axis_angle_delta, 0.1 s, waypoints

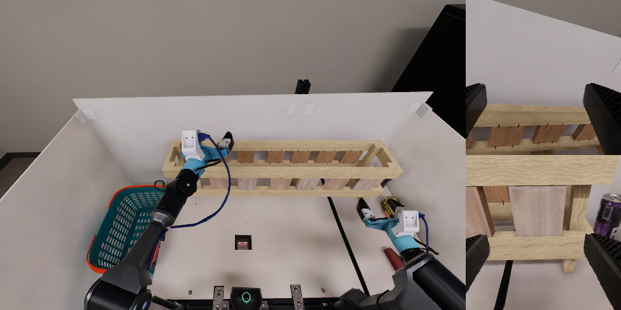R 322 -467 323, 98 -3 -18, -3 -100 0, 94. L 469 140 539, 95 -30 -10, -26 -93 27, 94. Camera -49 71 1009, 67 1 -74, -1 -100 -2

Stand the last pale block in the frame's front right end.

right position: -0.1 0.1 0.4; rotation: -0.02 -0.97 0.26 0.8; gripper: 9.5
left position: 0.0 0.0 -0.1; rotation: -0.38 -0.52 -0.77 0.7; gripper: 9.5
